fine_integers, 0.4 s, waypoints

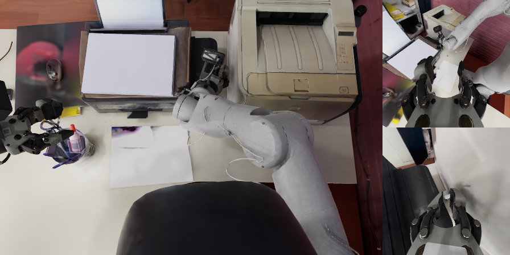R 594 -120 140, 76 -46 -47, -46 -88 12, 16. L 344 272 457, 38 -85 -36, -88 -46 16, 55. Camera 188 5 1017, 23 -1 -97, -4 -100 0
59416,-12042,13969,23824,-4865,13795,1556,34353,27226,45663,18865,-10047,11523,5537

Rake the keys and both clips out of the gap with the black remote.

60303,-12067,13760,23722,-4781,13792,0,34343,27212,45666,18849,-10044,11538,5567
